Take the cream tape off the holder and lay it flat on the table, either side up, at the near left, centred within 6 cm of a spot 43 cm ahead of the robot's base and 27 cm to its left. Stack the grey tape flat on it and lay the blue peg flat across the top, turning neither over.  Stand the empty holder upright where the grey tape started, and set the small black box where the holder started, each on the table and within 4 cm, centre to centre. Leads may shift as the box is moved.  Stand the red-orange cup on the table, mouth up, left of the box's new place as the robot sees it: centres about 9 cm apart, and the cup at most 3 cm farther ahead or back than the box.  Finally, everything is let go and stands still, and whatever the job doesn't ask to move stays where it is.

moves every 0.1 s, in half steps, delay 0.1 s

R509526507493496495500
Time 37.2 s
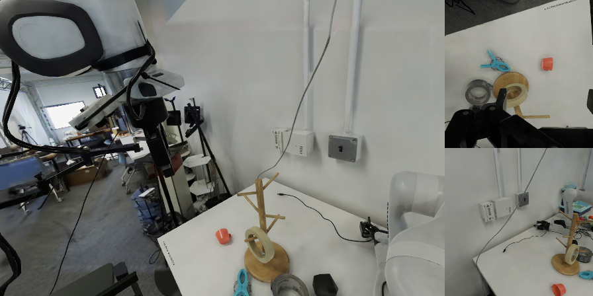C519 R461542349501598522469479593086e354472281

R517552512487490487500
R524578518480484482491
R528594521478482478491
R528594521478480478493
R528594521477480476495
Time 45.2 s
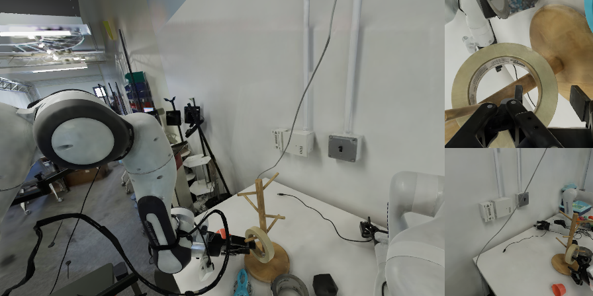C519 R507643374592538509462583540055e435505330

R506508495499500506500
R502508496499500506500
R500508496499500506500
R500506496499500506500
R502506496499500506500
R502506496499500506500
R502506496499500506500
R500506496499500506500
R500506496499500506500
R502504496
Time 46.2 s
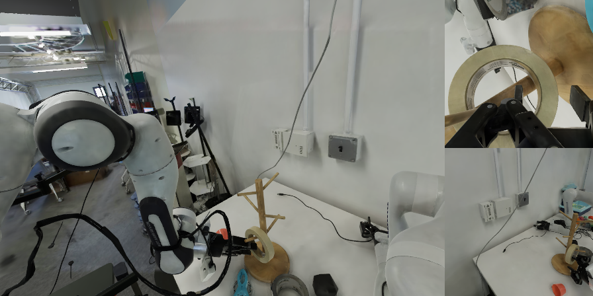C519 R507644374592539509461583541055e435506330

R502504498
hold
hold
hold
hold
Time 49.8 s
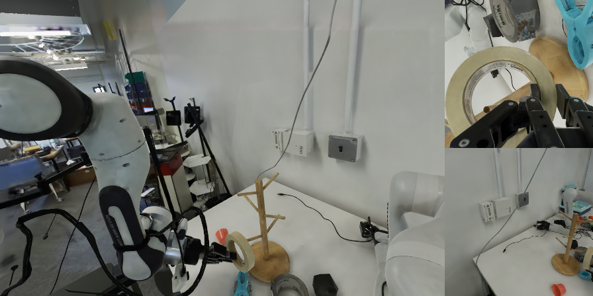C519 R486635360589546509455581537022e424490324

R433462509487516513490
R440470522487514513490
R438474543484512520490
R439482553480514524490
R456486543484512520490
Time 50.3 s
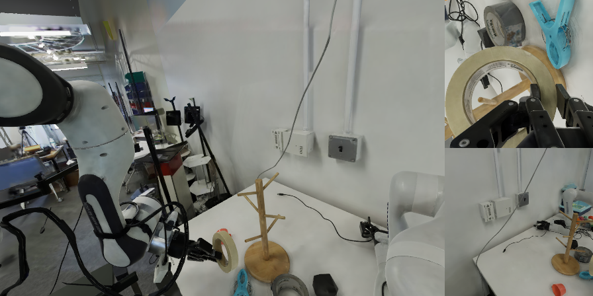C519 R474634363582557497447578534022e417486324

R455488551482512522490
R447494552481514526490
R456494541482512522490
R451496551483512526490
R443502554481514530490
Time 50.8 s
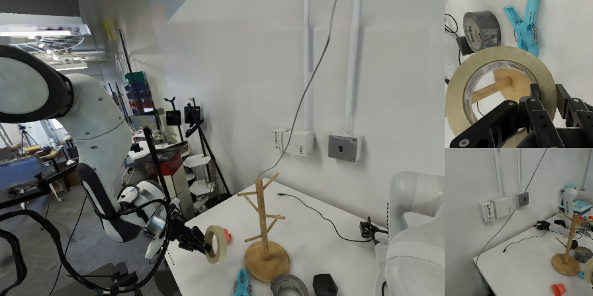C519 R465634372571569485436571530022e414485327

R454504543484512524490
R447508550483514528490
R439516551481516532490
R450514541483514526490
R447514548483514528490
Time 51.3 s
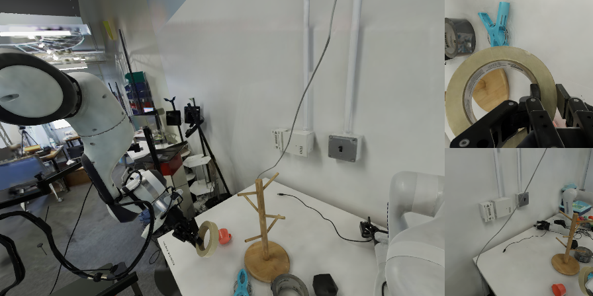C519 R456635380556579475426561529022e414486329

R439516549479516532490
R447514536481514526490
R442514544481514530490
R435516547479516534490
R443512536481514528490
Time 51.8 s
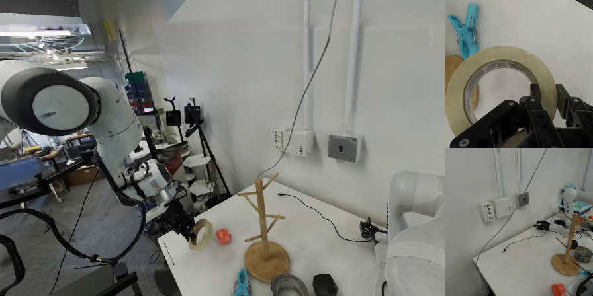C519 R446638389535587465417546531022e419492334

R438514543481514532490
R428516546480514536490
R438512537481514530490
R432512543481514534490
R425514548480516538490
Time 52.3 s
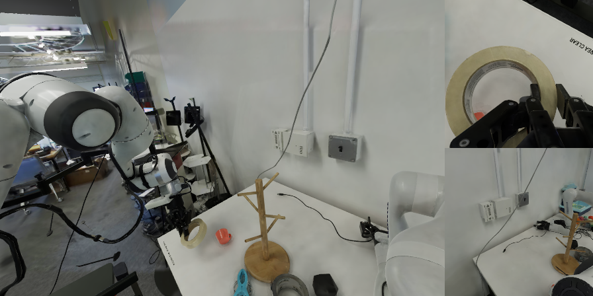C519 R436640398516589458412532534022e424500339

R436510539481512532490
R430514546482514536490
R423516548482514540490
R430512538483512534490
R435524535485512532490
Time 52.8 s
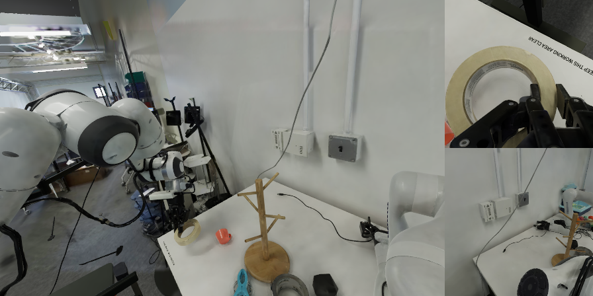C519 R427643407493588453410514540022e428510344

R443532528487510528490
R444534524487508526490
R450532519486508524490
R457520513486506518490
R467518508487504513490
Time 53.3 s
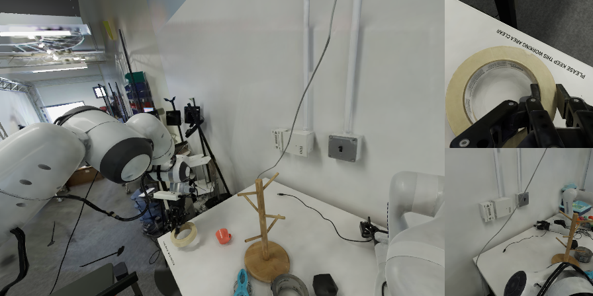C519 R421649412480585452410504544022e430520348

R472514503489502509490
R476512499489500507490
R477510494488500505490
R477510492488500503490
R479512490488500503490
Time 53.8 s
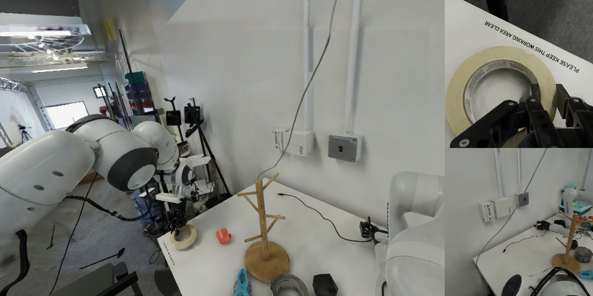C519 R419654414476584452411500545022e431526350

R479510490488500503490
R481506492488500503490
R483500492490500503490
R483496492490500503490
R483494490490500501490
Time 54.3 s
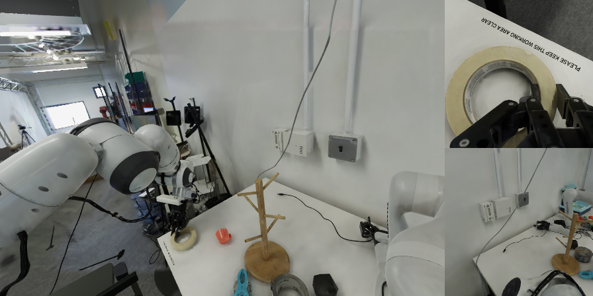C519 R419656414475584452411500545022e431528351

R483494490490500501490
R481494490490500501490
R481494490490500501490
R481494490490500501490
R481494490490500501490
R481494490490500501490
R485494490490498501490
R491492493492498501490
R498494496
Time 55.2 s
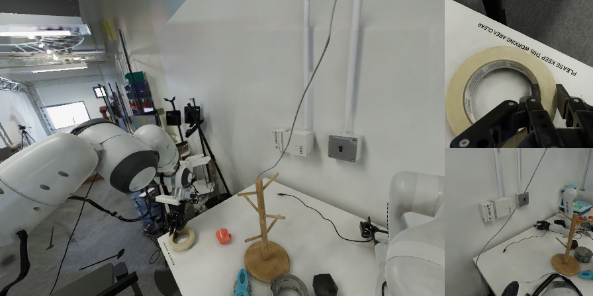C519 R416656413475582449411501545022e430528353

R502494496
R504496496
R504498496
R502498496
R502498496
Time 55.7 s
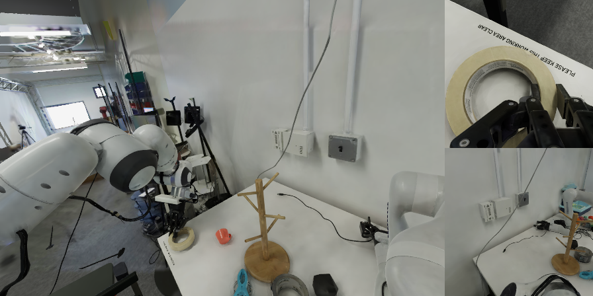C519 R417655413475582448411501545022e429528353

R499498494
R499498494
R500498496
R500498496
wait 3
R500500498
R500504498
R500506498
R500508500
R500508500500500500529
R498506502500502500529
R498504502500502500529
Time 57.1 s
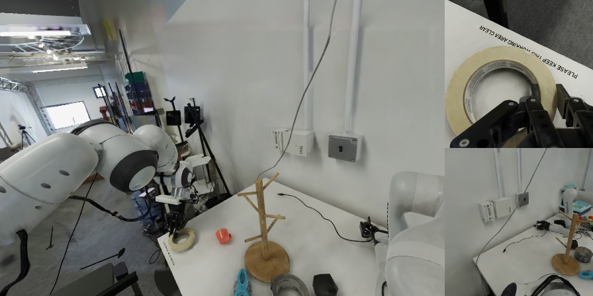C519 R417656412475581447410502545031e429528353

R498504502500500500521
R498506500500500500511
R498506500
R500506500
R500506500
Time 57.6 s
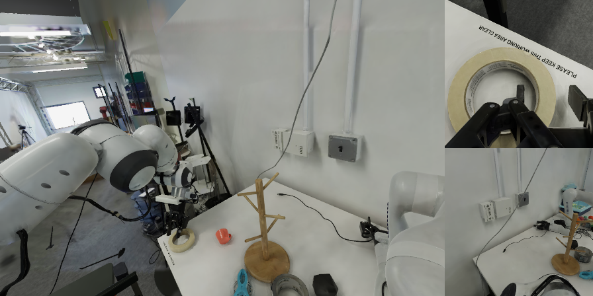C519 R417656412475581447411502545052e429527353

R500506500
R500506500
R498506500
R498504500
R498504502
R503474512
R508444521
R524418501506508497500
R536398476510516495500
R542414439511522493500
R542438407513528493500
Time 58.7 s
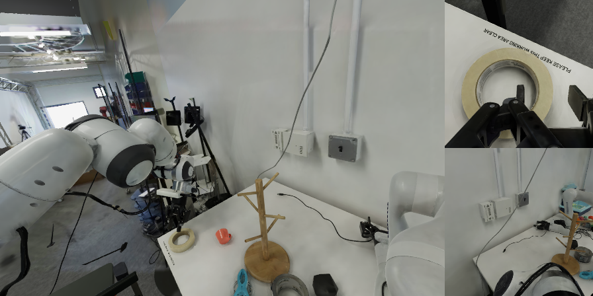C519 R420647415473582450412501548052e429523351

R536466388513530491500
R520482399511524491500
R512486400509524489500
R508484405511526487500
R512482402511528487500
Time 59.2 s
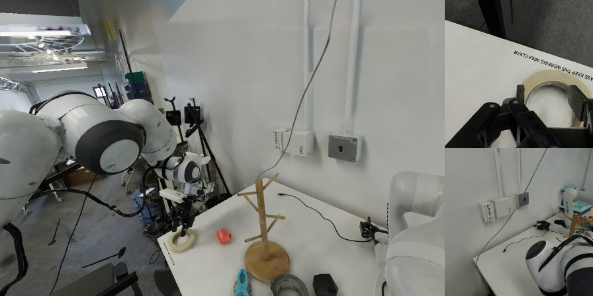C519 R429642399469586461421500562052e433508336

R509480415509524487500
R515480410509526487500
R517480410510526485500
R522480403510528485500
R515482416509524487500
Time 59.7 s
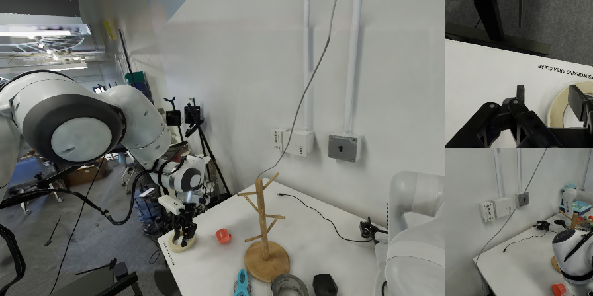C519 R435641386468590470431499573052e431498325

R519482412506524485500
R521484411506524485500
R524484405508526485500
R517484418507520487500
R521484413506520485500
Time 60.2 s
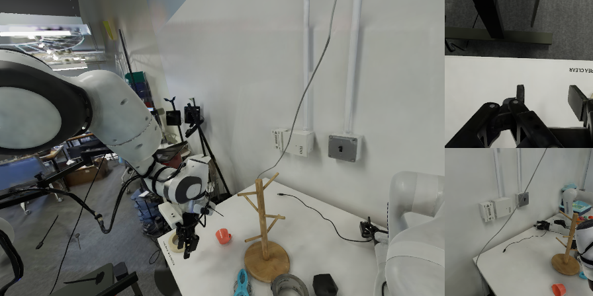C519 R441640374469592478442500582052e428491316

R525484413506520485500
R528484407508522485500
R522486419507516487500
R528486421505516487500
R534486422504518485500
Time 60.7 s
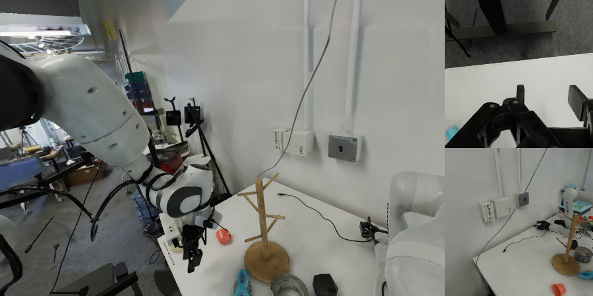C519 R449638359472595486455500589052e423485308

R542486421506520485500
R531488432505516487500
R537488436505516487500
R544490441505518487500
R556490440505520487500
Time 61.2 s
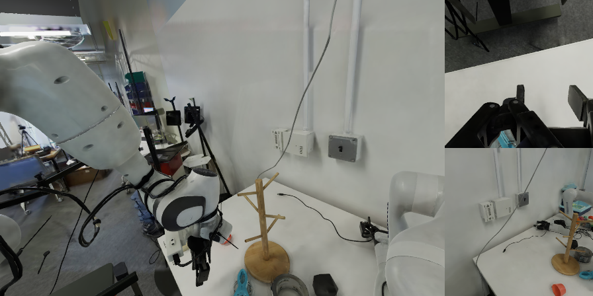C519 R459637349477597491465501594052e420482304

R543492449505514489500
R550492455505514489500
R558492462505516489500
R571490464505518487500
R557492472503514490500
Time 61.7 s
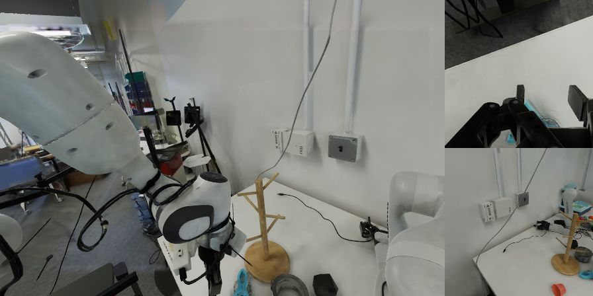C519 R472636339483598495477501597052e420482301

R562496477503514492500
R566500481503516492500
R579502482503518492500
R563508487503516494500
R565510489503516494500
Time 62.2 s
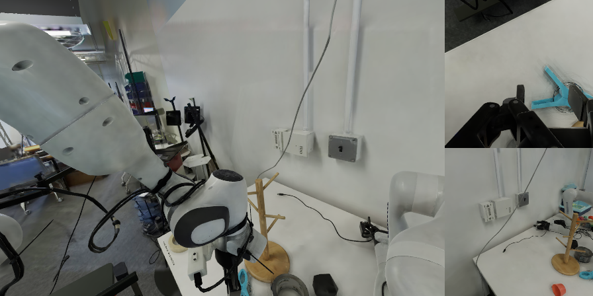C519 R487633334489599497486501599052e422483299

R570512493503518494500
R582510491503520494500
R566512495502516496500
R568512495502516496500
R570514495500518496500
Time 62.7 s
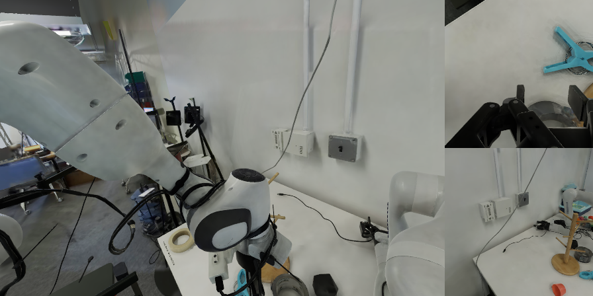C519 R501632332494600500494499600052e427487298

R580512492499520494500
R564512493498516496500
R562518493498516498500
R556522494498514498500
R556526494498514498500
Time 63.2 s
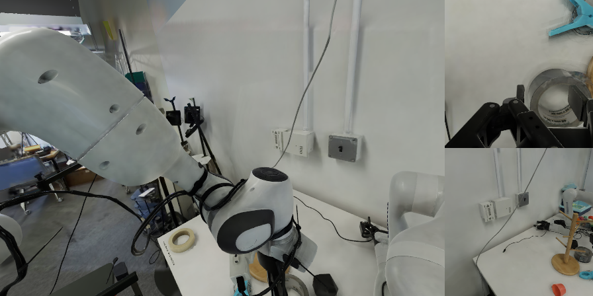C519 R514632330498600501502499600052e432491297

R548526495498514498500
R538526496498512498500
R524530497498508500500
R514534499498506500500
R506534497498506500500
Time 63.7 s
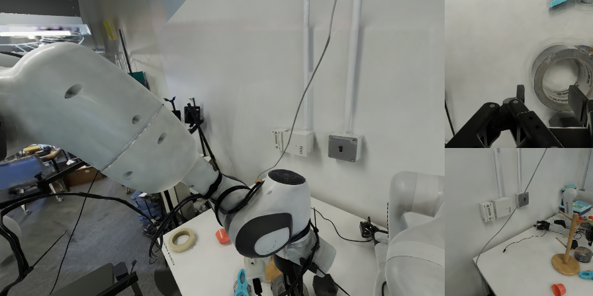C519 R524634329500600502508498600052e436495298

R504536498496506500500
R504534498
R504534500
R504532500
R502526498
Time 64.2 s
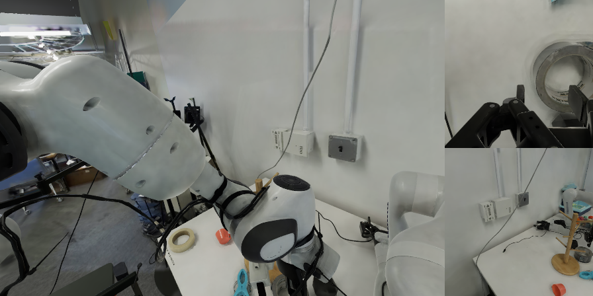C519 R525638329499600501509499600052e439498298

R500522498
R498518498
R498516498
R496514498
R496514500
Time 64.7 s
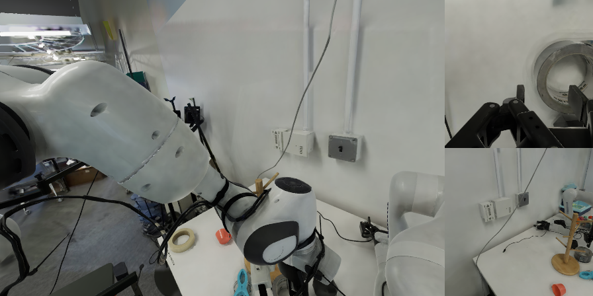C519 R525639328499600500509500600052e440499298

R498510500
R498510500
R498510500
R498510500
R498510500
R498510500
R498508502
R496506502
